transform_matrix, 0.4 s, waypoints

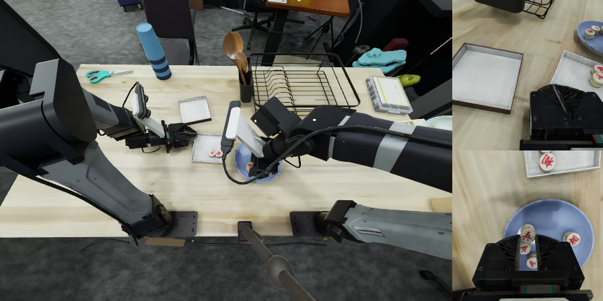R 178 -25 53, 4 30 -95, 99 -17 -1, 24. L 308 178 31, 31 -90 -30, -92 -36 12, 0. Camera 21 65 525, 40 -1 -92, 0 -100 2
right matrix: 0.163 0.986 0.042 0.178 0.939 -0.168 0.300 -0.025 0.303 -0.009 -0.953 0.053; gripper: 0.024
left matrix: 0.220 -0.924 0.312 0.308 -0.242 -0.362 -0.900 0.178 0.945 0.122 -0.303 0.031; gripper: 0.000

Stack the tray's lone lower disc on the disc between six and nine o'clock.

right matrix: 0.166 0.985 0.045 0.179 0.940 -0.172 0.296 -0.025 0.299 -0.006 -0.954 0.036; gripper: 0.016
left matrix: 0.243 -0.922 0.301 0.303 -0.267 -0.362 -0.893 0.179 0.933 0.137 -0.334 0.025
